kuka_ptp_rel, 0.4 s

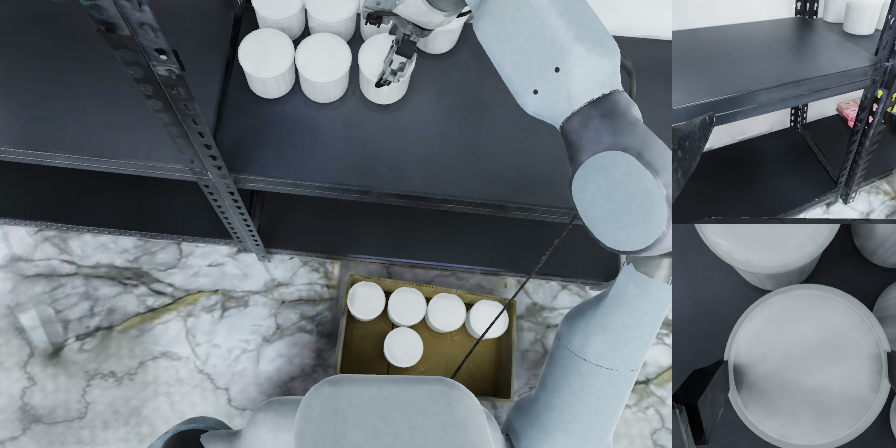R joints -113 -82 68 53 81 -32 -73, 620 -31 72, 7 30 -95, 97 -23 0, 89. L joints 122 -40 -120 -89 -54 26 80, 294 575 100, 84 -48 -26, -48 -87 3, 101. Camera 93 42 887, 29 0 -96, 1 -100 0

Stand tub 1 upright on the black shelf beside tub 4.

R: PTP_REL {A1 -0.39, A2 0.34, A3 0.15, A4 1.04, A5 0.24, A6 0.03, A7 1.33}
R: GRIP(47.7)
